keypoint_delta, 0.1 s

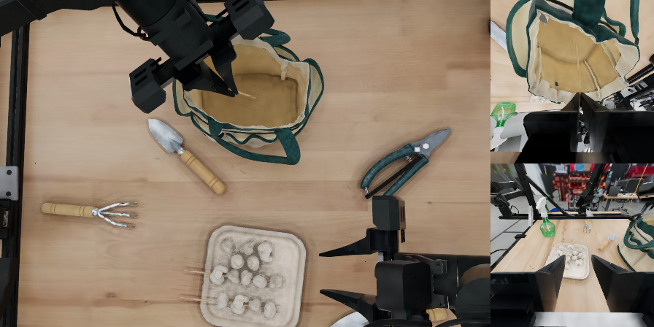R 60 563 -68, -92 40 0, 0 -1 100, 40. L -61 548 163, 45 80 -39, 84 -24 48, 1. Camera 706, -8 99 12, 100 8 0

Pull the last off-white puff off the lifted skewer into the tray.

R500500500500500496500500505 L501502501496500497504498501
